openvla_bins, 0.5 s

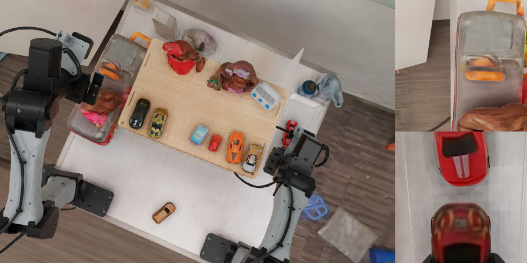R 215 72 1515, -1 -18 98, 91 41 8, 28. L -253 -133 1264, 19 -37 91, 92 39 -4, 98. Camera 1567, 0 -6 -100

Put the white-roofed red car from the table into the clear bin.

128 128 128 129 128 128 0 128 128 128 128 128 128 255
